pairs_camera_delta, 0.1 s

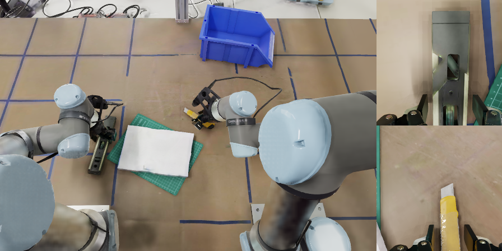R 38 -33 1012, -41 10 91, 61 -71 35, 40. L -325 55 964, -1 44 90, 99 12 -5, 58. Camera 916, 1 -43 -90

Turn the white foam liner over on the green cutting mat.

R: position x=+0 y=-9 z=-36 rotation rx=+0.5 ry=+0.1 rz=-1.4 grip=-1 | L: position x=+4 y=-15 z=-42 rotation rx=+1.6 ry=+3.3 rz=+7.0 grip=-6
